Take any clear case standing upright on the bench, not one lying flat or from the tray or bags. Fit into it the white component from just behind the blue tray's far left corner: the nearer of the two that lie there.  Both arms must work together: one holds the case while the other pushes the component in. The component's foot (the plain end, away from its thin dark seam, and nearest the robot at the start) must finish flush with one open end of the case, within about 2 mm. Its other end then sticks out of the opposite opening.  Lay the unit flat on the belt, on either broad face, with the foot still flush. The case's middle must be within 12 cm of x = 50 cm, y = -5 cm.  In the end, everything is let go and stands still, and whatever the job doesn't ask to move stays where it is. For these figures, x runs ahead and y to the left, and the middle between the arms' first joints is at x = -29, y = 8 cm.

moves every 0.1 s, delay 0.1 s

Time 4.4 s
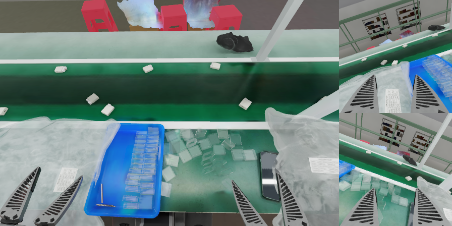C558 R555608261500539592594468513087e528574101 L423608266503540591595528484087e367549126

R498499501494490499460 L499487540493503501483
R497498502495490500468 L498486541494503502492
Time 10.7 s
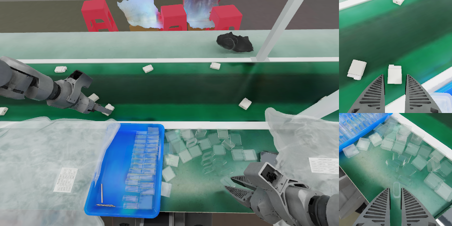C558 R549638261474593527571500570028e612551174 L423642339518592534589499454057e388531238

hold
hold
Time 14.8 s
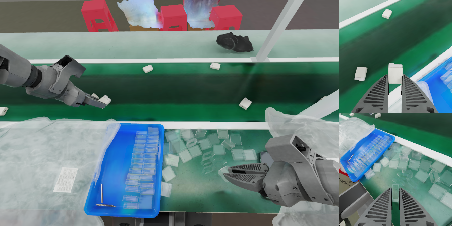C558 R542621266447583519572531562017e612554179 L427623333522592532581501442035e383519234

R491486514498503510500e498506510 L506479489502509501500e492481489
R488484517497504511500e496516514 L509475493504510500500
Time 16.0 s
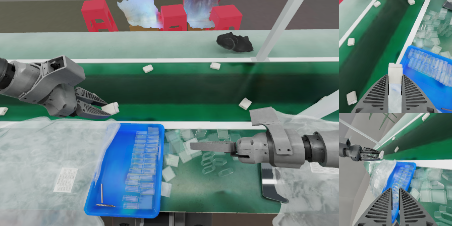C558 R515608285411543517546581537017e601573196 L445605313535590526540511409035e374508222

R475490521496504513500 L516496486503512501500
R477494516496503511500 L514497488502510501500
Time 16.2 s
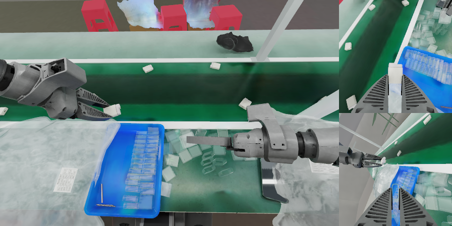C558 R512606289409536519541585534017e599574198 L448604310536590525533513406035e374508221

R476493516497504511500e490509507 L514497490502509501500
R472493519496504513500e487511508 L517497489502510501500
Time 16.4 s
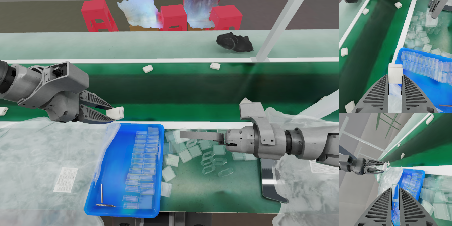C558 R507605292406529520534589531017e596578200 L451603308538590524526515405035e374507221

R478495518496504510500 L516498490502509501500
R475491517496504511500 L514499492502507501500
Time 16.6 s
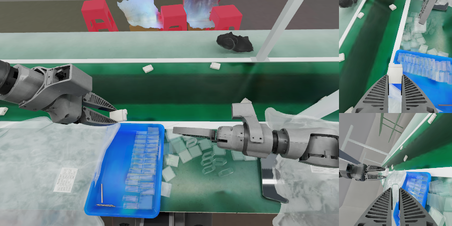C558 R502604295405522522528592527017e594580201 L455603306539589523520516403035e374507221

R474495515496503511500 L513500493501506501500
R476498512496503510500 L511501495501506500500
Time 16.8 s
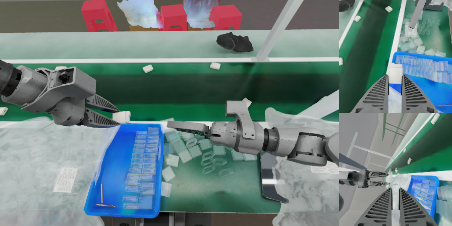C558 R497602299404515524521595524017e590583203 L457602304539589522516517403035e374507221

R487497507498502506500 L506501498501504500500
R489500504498501505500 L505501498
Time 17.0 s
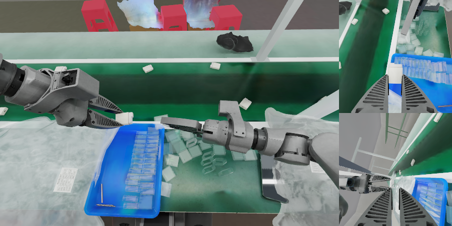C558 R493601301404509526515596522017e587585204 L460602303540589521512517402035e374507221

R488501504498501506500 L506502497
R487500504498502506500 L507502497
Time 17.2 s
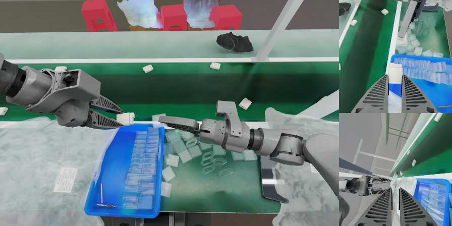C558 R491601302404507527512597520017e586586204 L460602303540589521512518402035e375506222

R491501503498501504500 L506501498500501500500
R492502501498501503500 L505501499
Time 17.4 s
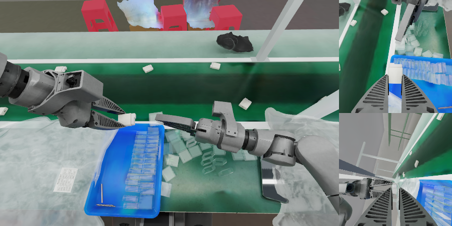C558 R489601303404503528509598519017e584588205 L462602302540589521511518402035e375506222

R492500500498501503500 L505501499
R493501500499501503500 L505500499
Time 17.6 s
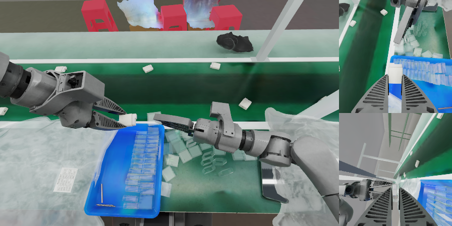C558 R487601304404501528507598518017e583589205 L462602302540589521511518402035e375506222

R494501500499501503500 L505501499
R496501500 L504501499
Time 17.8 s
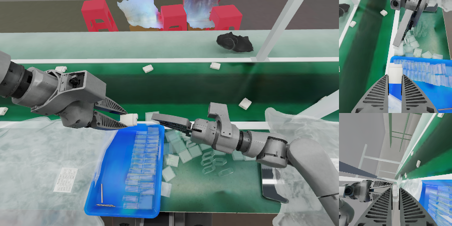C558 R486601304404500529505598518017e582590204 L463602302540589521511518402035e376506223

R498502499 L504501499
L505501499
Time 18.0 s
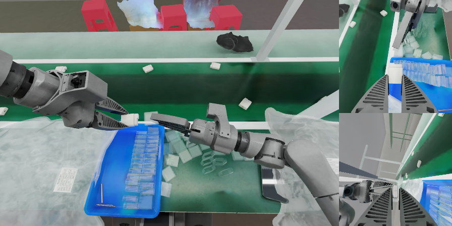C558 R485601304404499529504598517017e581590204 L464602302540589521511518402035e376506223

L505501499
L502501499
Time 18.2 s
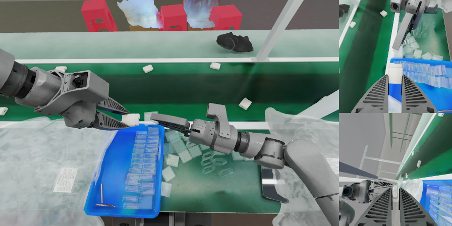C558 R485601304404499529504598517017e581590204 L465602302540589521511518402035e376506223

L501501500
hold
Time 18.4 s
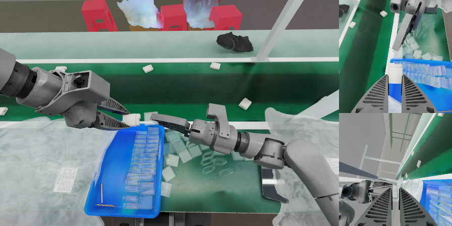C558 R485601304404499529504598517017e581590204 L465602302540589521511518402035e377506224

hold
hold
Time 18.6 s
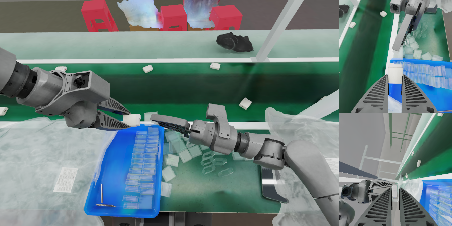C558 R485601304404499529504599517017e581590204 L465602302540589521511518402035e377506224

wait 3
L502501500
L505501500
L505501500
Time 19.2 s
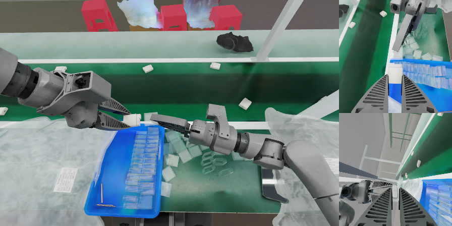C558 R485601304404499529504599517017e581591204 L466602302540589521510518402035e377506224

L504500500
L504500500
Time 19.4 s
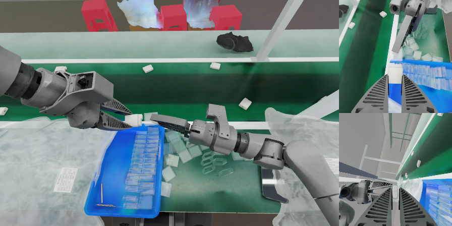C558 R485601304404499529504599517017e581591204 L467602302541589521510518402035e378506225

L504500501
L504500501
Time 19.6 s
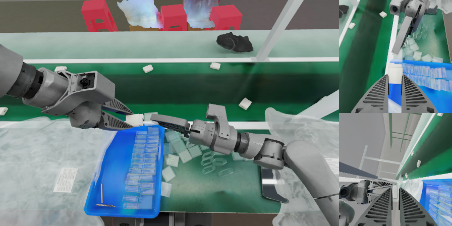C558 R485601304404499529504599517017e581591204 L468602302541589521510518402035e378506225

L504500500
L504500500
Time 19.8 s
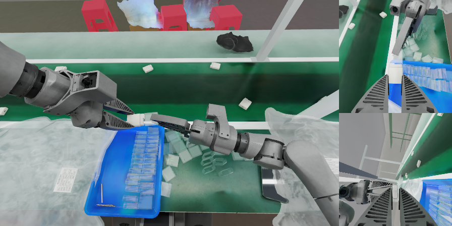C558 R485601304404499529504599517017e581591204 L469602302541589521510518402035e379506226

L504500500
L504500500
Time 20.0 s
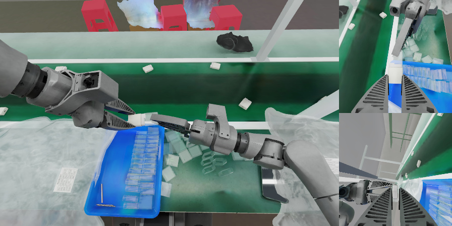C558 R485601304404499529504599517017e581591204 L470602302541589521510518402035e379506226

L503501500
L502500500
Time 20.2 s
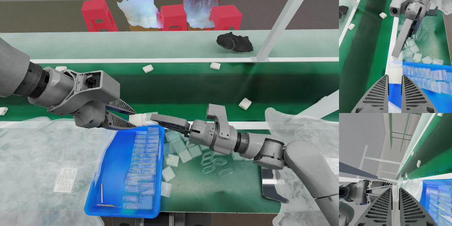C558 R485601304404499529504599517017e581591204 L470602302540589521510518402035e379506227

hold
hold
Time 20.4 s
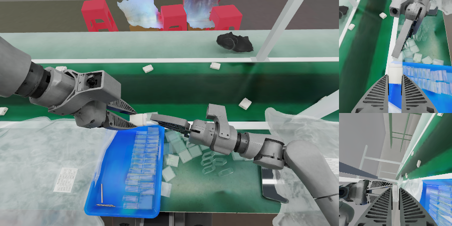C558 R485601304404499529504599517017e581591204 L471602302540589521510518402035e380506227

hold
L504500500
L508500501
L510500501
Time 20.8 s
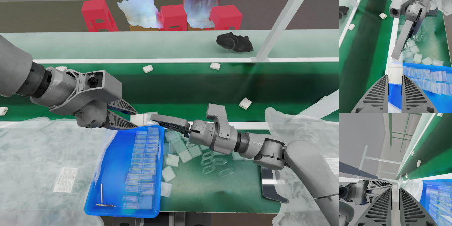C558 R485601304404499529504599517017e581591204 L472602302540589521511518402035e380506227

L509500501
L508500501
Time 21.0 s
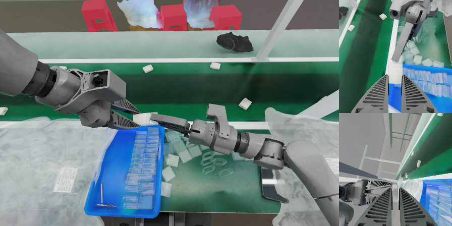C558 R485601304404499529504599517017e581591204 L474602302541589521511518402035e381506228

L507500500
L504500500500501501514
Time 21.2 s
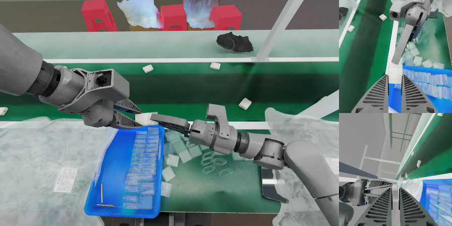C558 R485601304404499529504599517017e581591204 L475602302540589521511518402035e382505229

L501501500500501501513
L499500501500500500508
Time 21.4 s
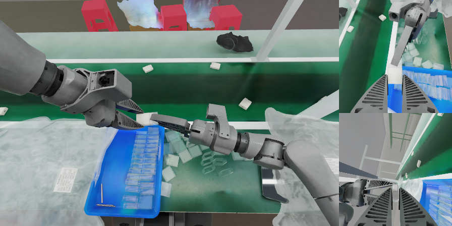C558 R485601304404499529504599517017e581591204 L476602302540589520510517402042e383505230

L498500502
L498500501
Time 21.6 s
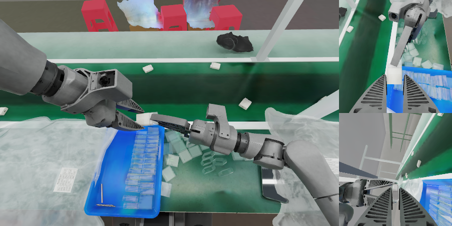C558 R485601304404499529504599517017e581591204 L476602302540589520510517402045e383505230

hold
L491501500
L484502500500501500500
L482502499
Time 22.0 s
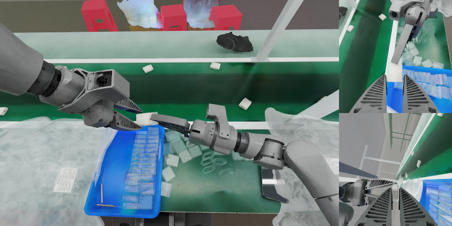C558 R485601304404499529504599517017e581591204 L474602302540589520510517402045e382506229

L484501499500501500500
L491500499500501501495
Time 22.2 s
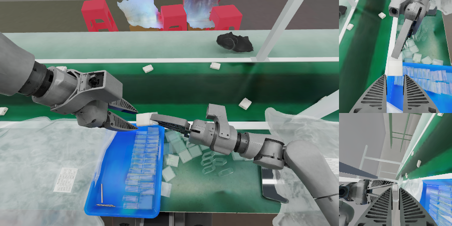C558 R485601304404499529504599517017e581591204 L470603302541589519509517402045e380506227

L497499500501501500495
L499500500501500500491e498504499
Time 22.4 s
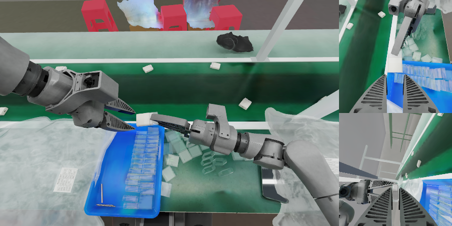C558 R485601304404499529504599517017e581591204 L469602302540589519509517402042e379506226

L499501500500500500491
L499502499499500500492
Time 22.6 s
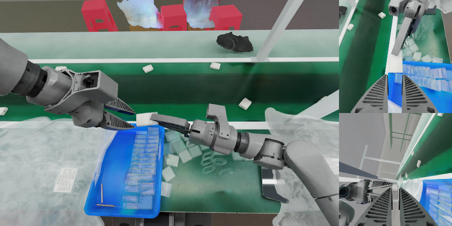C558 R485601304404499529504599517017e581591204 L469602302541589520508518402035e379506226

hold
hold
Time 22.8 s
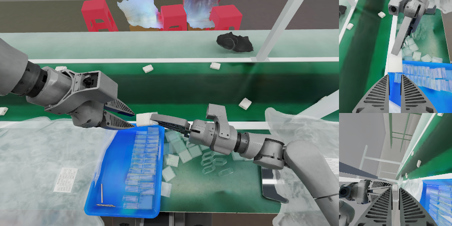C558 R485601304404499529504599517017e581591204 L469602302541589519509517402030e379507226

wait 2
L504500501
L508499501
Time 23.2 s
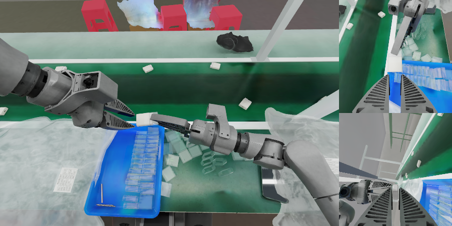C558 R485601304404499529504599517017e581591204 L469603302540589519509517402030e379507226

L510499501
L510500500
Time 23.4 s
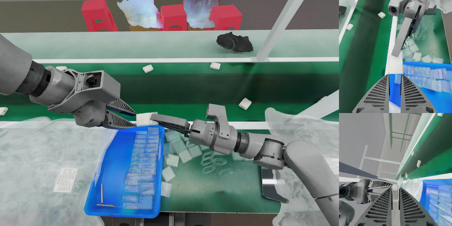C558 R485601304404499529504599517017e581591204 L470602302540589519508518402030e380507227

L507500499
L507499499
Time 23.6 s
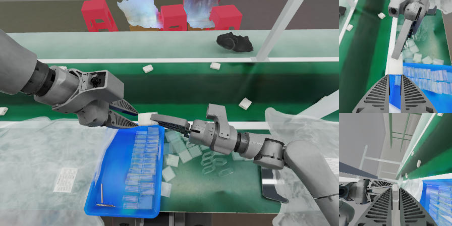C558 R485601304404499529504599517017e581591204 L472603303540589519508518402030e381506228

L507499500
L506500500
